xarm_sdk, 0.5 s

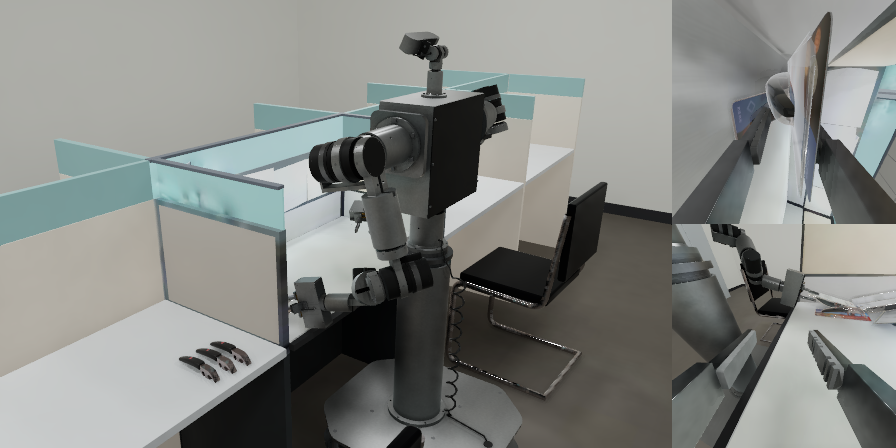R 311 -127 172, -30 91 -29, 95 30 -5, 44. L 318 298 62, 96 9 -26, 26 4 96, 24. Camera -761 1504 906, 55 -76 -34, -81 -59 0
right.set_servo_cartesian([311.2, -127.2, 171.7, -170.4, -72.7, 98.5])
right.set_gripper_position(475)
left.set_servo_cartesian([318.5, 298.5, 62.2, 105.2, 0.6, 95.6])
left.set_gripper_position(262)

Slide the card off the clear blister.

right.set_servo_cartesian([311.2, -127.1, 171.8, -170.4, -72.7, 98.5])
right.set_gripper_position(478)
left.set_servo_cartesian([312.0, 298.2, 73.7, 104.8, 0.6, 95.6])
left.set_gripper_position(250)
